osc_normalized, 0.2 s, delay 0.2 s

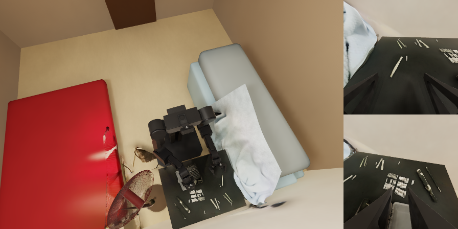R 489 -61 125, 84 18 -51, 19 -98 -3, 33. L 440 224 53, 93 -1 -37, -1 -100 -1, 99. Camera 384 -202 1591, -37 11 -92, 30 96 0

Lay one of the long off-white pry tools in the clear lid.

[-0.014, -0.371, -0.060, -0.007, 0.035, -0.170, 0.33, 0.000, 0.000, 0.000, 0.000, 0.000, 0.000, -0.98]
